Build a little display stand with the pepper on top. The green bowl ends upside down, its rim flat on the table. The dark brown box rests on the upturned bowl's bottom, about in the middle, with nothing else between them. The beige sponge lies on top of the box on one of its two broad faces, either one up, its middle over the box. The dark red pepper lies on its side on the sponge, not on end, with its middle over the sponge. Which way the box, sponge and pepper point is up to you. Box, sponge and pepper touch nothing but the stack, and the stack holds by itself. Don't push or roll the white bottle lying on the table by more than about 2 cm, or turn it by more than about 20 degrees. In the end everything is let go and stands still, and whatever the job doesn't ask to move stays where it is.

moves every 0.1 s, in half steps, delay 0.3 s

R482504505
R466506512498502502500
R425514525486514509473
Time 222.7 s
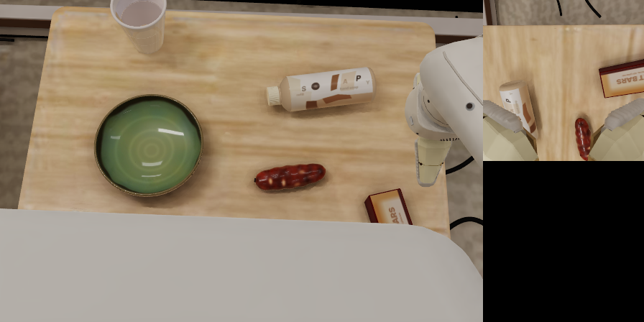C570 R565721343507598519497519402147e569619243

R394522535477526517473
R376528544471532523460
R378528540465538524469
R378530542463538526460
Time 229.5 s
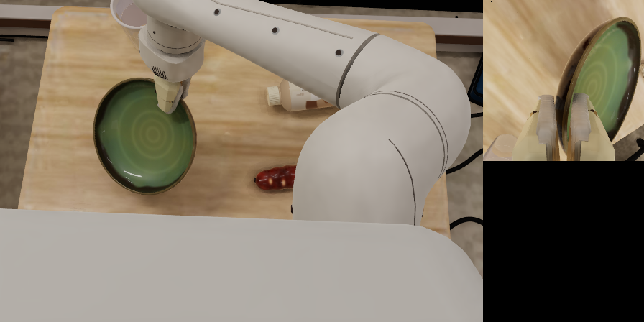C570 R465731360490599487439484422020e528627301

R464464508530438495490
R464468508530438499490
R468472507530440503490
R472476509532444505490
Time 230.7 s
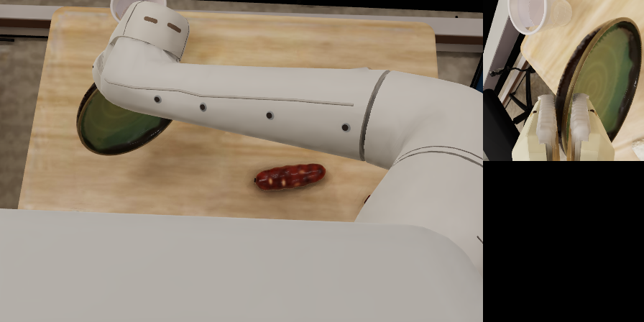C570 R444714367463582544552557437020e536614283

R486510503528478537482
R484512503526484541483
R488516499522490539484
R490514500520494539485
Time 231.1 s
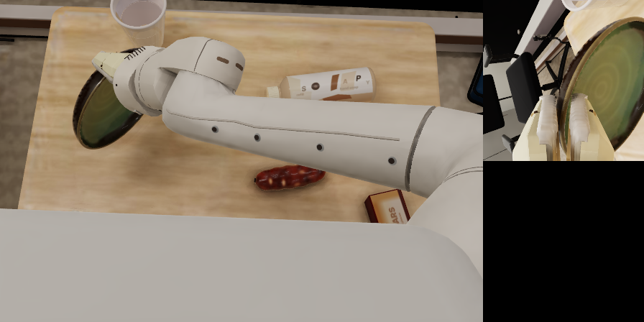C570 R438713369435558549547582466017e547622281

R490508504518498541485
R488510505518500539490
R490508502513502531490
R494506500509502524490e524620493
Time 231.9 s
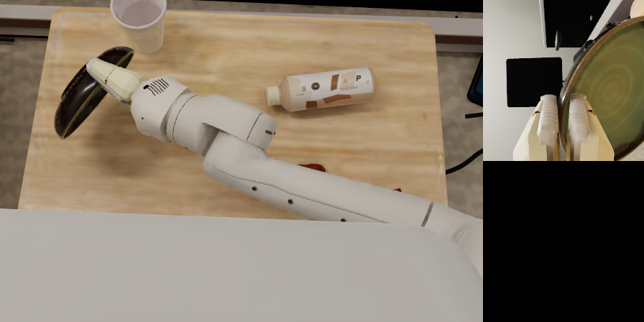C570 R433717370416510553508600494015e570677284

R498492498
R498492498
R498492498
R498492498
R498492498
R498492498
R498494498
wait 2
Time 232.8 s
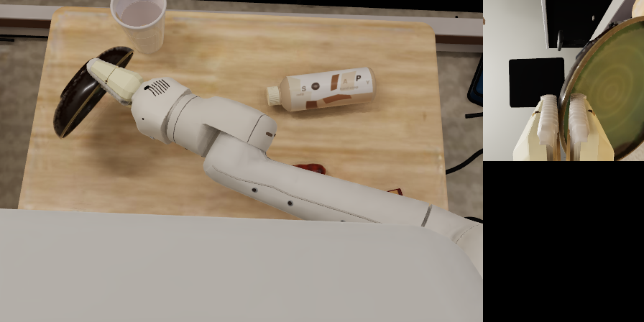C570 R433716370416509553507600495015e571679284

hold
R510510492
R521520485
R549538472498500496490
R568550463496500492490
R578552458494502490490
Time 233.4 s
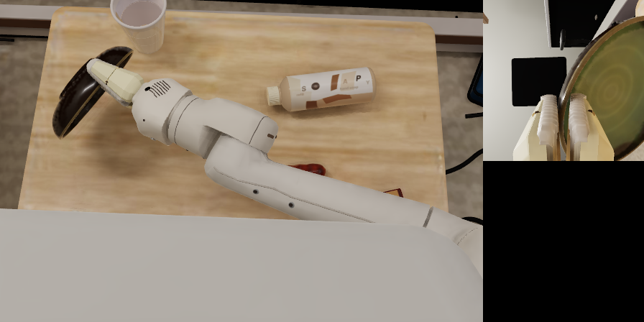C570 R434716369415507553506600496015e572679282

R578548458494502490490
R580558456491502484522
R584572456487502477522
R574586461485502477529e503438478
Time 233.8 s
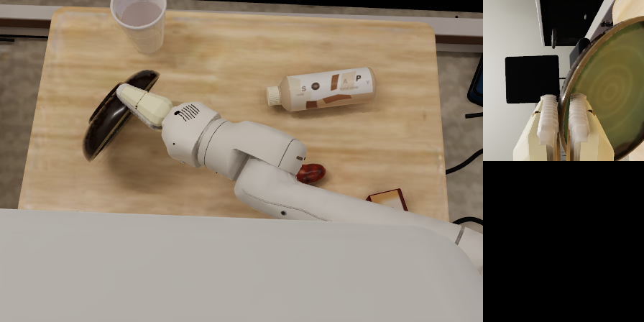C570 R445723361415511552509599494015e577673274

R561584467489500480515
R543582474491500484513
R533578480491500486507
R523572485494500490506
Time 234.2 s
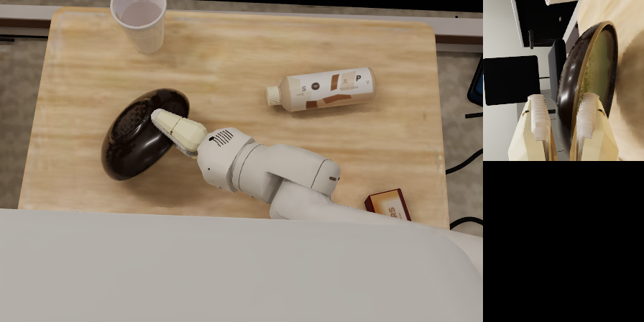C570 R459734353418523552519597487042e579661268

R519566487496500492500
R514556491
R512548495
R518532491498502498506
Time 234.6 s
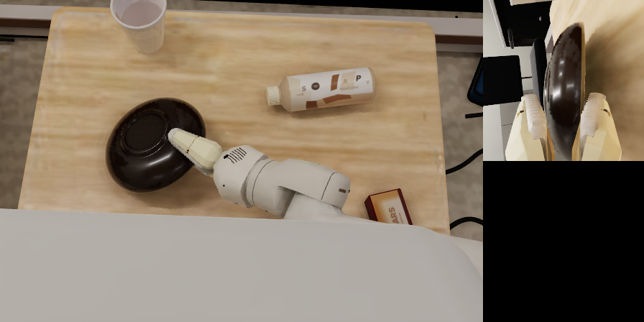C570 R466749349420533550528595483056e580662268

R525520487498502498506
R535510482498500496509
R541504478498500494507
R543500478496500494507
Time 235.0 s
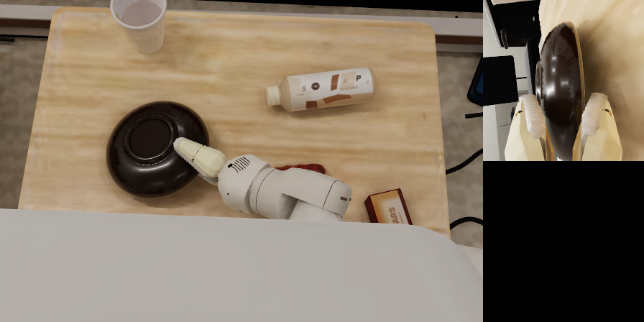C570 R468756347420533550528594482061e581665268

R545500476496502494500
R537502482498502494500
R529506487
R520510493
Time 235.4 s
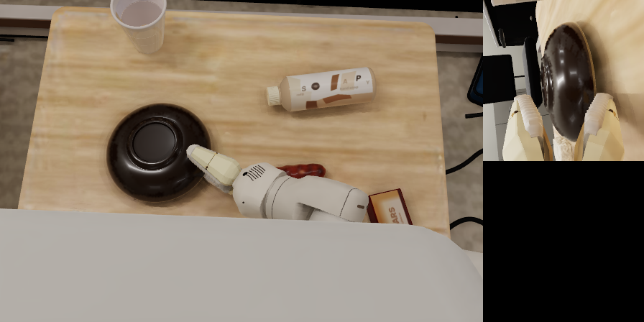C570 R474755343420535549530594481071e581659265

R512510495
R508510496
R508510498
R508510498
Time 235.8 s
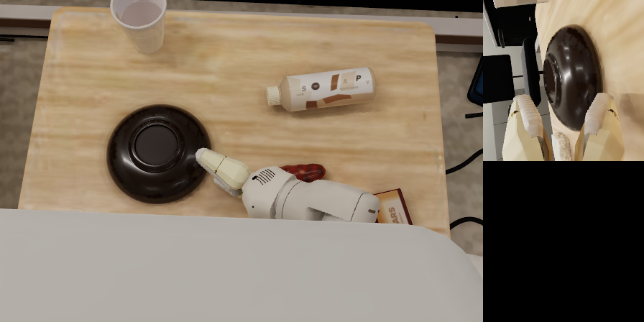C570 R478754341421536549531593481071e581656262

R508510498
R508510498
R508510498
R506508498
R502506498
R502504500
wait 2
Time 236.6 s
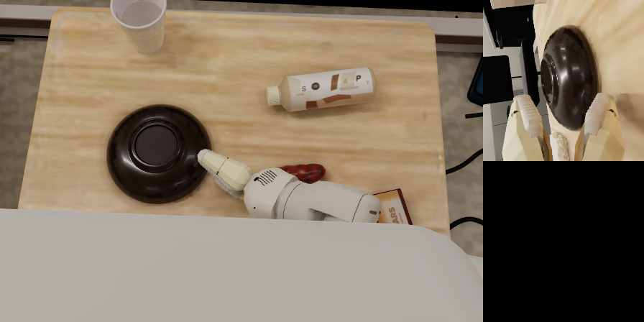C570 R479755341421537549531593480071e582655262

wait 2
R504482498
R510464496
R545442486494508500505
R579430476486518501505
R591452478476538501509
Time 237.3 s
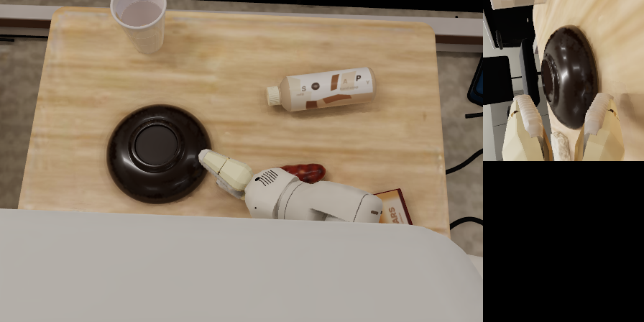C570 R479753341421537549531593479071e581652260

R585478482466552502507
R575490479462554506508
R573492481464554506505
R571496481464556508508
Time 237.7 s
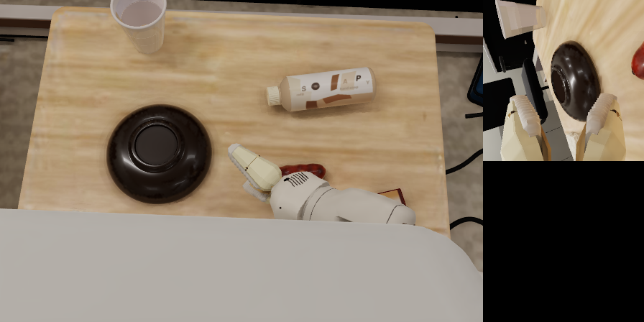C570 R494744337432545558523588459080e580639246

R569496481462556510506
R569494483462556508508
R569494485464554506506
R569494485466554506508
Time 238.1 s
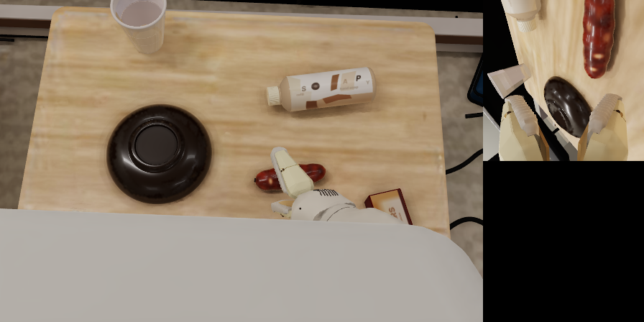C570 R510745332456561565497572431089e584641224

R571494485464554506505
R569494485462552506500
R569494487462552504500
R567498487464552504500
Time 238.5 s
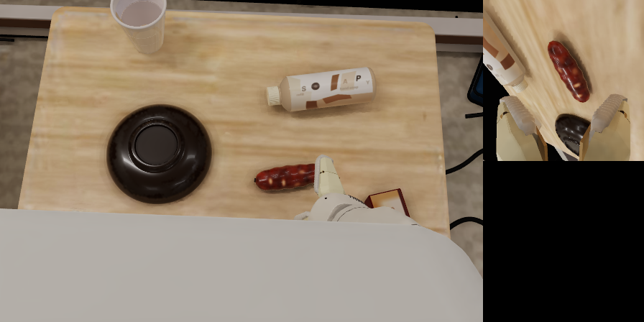C570 R525746327478578559461548421099e583639216

R567498485464552506500e495490526
R567500485462554506500
R567500487462554506500
R567506487462552506500
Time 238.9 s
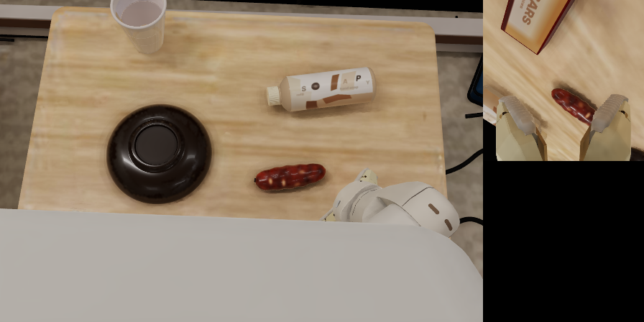C570 R539746321495592539430524433100e580634219

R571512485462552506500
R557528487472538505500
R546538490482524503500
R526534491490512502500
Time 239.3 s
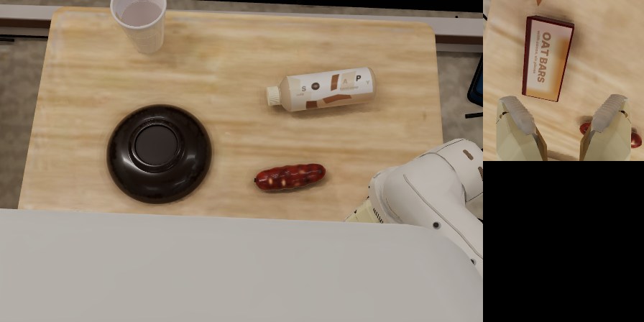C570 R554746317501599511407505463100e581635226

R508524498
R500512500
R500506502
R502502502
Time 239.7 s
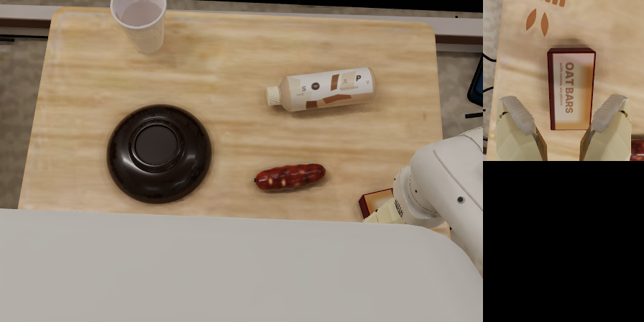C570 R561752314499600500402499478100e583639231

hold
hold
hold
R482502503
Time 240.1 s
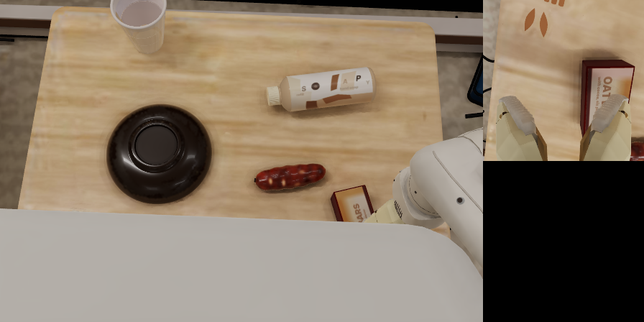C570 R561753314499600499402499478100e583639232

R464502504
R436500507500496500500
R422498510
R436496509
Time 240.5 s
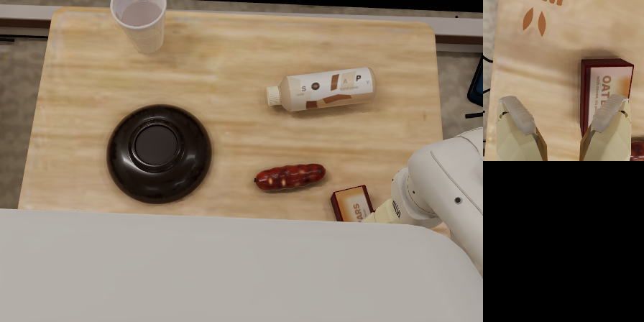C570 R560753315499600499402499479100e583639233

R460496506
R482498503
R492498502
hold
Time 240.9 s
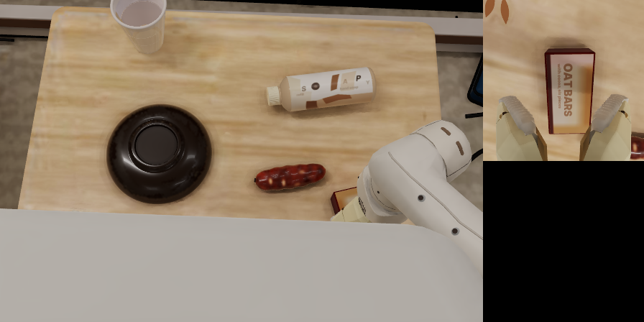C570 R547753316499600499402499478100e582639237

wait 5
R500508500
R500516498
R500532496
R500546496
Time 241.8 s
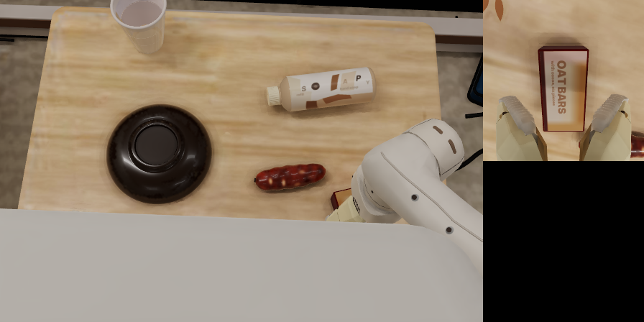C570 R546753316499600500403499477100e581639238

R500550496
R500548496
R500534496
R500524496
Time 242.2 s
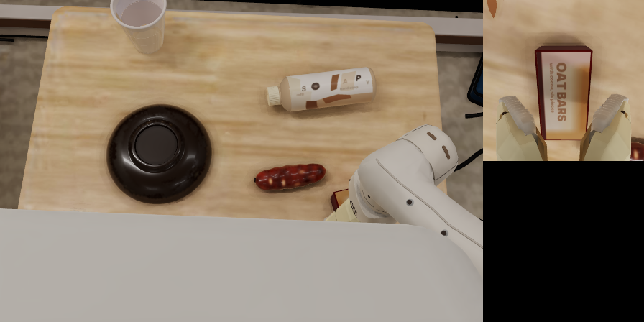C570 R546758317500600500403500477100e582641240

R502512498498498500460
R500508496498498500460
R502504498500500500460
R502504498500502500460
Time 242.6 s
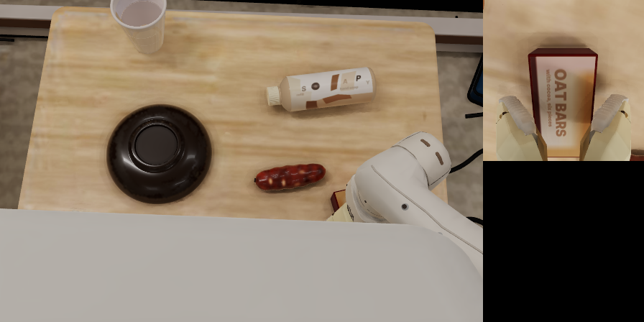C570 R546765316500600500403500477093e584645242

R502502496500500500460
R502502496498500500460
R500488496
R498474498
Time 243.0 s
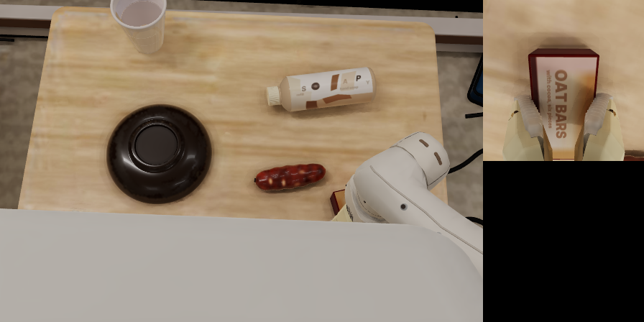C570 R545765317500600500403500477071e584645242

R482450509500498500490
R471432513502496500490
R467446518502492500490
R469468515500492500490
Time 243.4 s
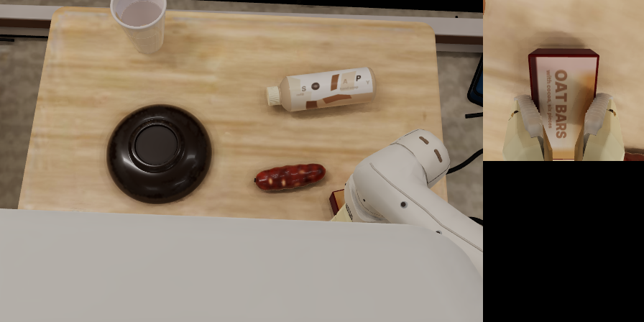C570 R544762316500600499403499476071e583644242

R480486509
R494494504
hold
hold
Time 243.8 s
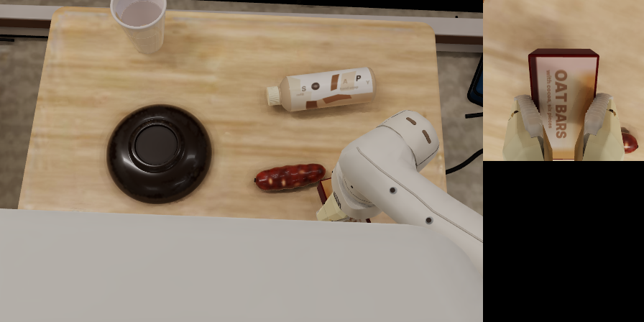C570 R538753319500600499404499472071e580639243

R480492507500490500490
R459486516500482500490
R411482534500462500490
R380484546500446500490
R360486555500440502490
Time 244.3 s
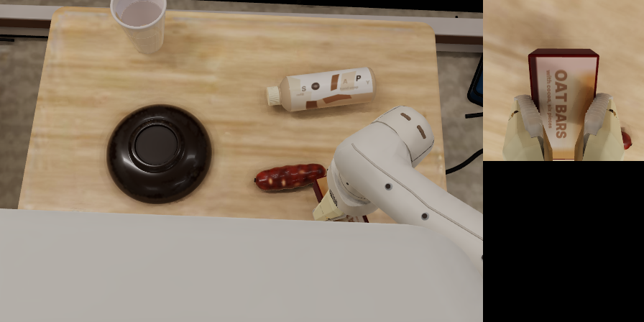C570 R536752320500600499405499468071e579639246

R360490553500438500490
R358490553500438500490
R358488551500438502490
R358490551500440502490
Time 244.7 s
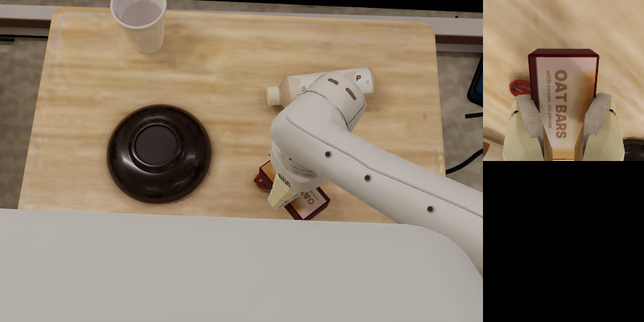C570 R516748328500600499421499439070e573640261

R358490551500440500490e405504607
R358492551500440500490e395500603
R362492550500442500490
R382510542500460500490
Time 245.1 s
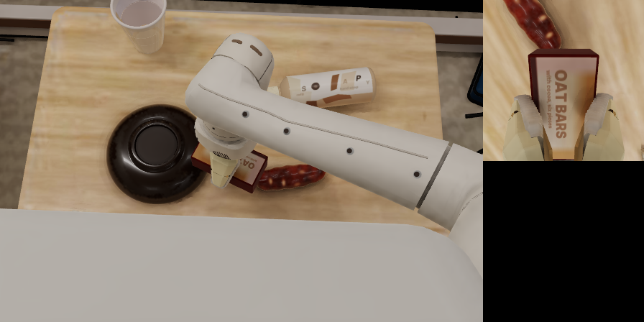C570 R486746340500600499460499408070e557643286

R403530533500476500490
R449544516500488498490e446512541
R480548503e471506523
R500534500
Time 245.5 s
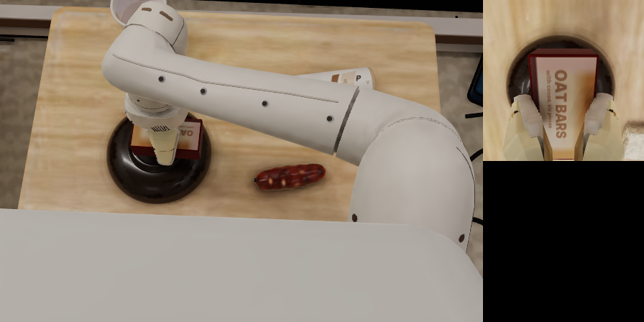C570 R460745350500600500494500400070e538645303

R500520498
R502512498
R502506500
R502504500
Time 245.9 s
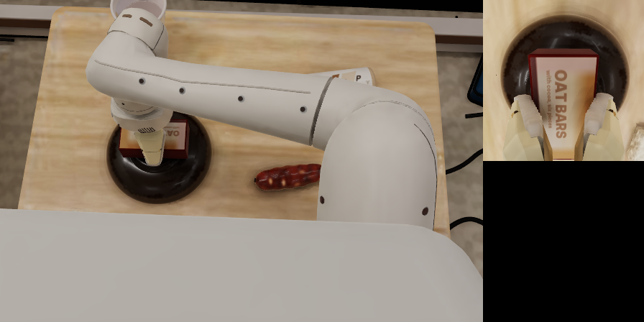C570 R456752352501600500497500400070e532648308

R502504500
R502504500
R502504500
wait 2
R500502500498500500526
R500500500498500500526
R500500498500500500521
